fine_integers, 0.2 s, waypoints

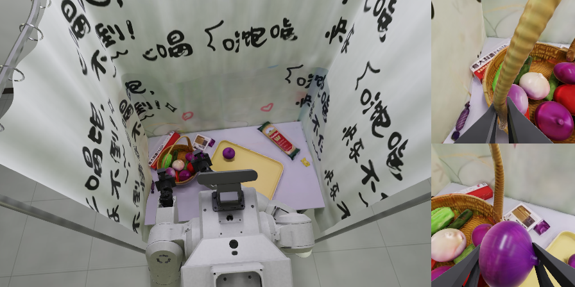R 522 115 154, 84 27 -47, 35 -93 8, 61. L 428 310 151, 85 17 -50, 19 -98 0, 11. Camera -118 45 1492, 47 -3 -88, -8 -100 -2
52248,11489,15416,-25527,-5218,-15482,6072,42847,30969,15078,-26248,-2552,-15176,1127

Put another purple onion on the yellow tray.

51819,8035,14820,-26001,-4866,-15168,1988,42851,30983,15079,-26253,-2546,-15181,614
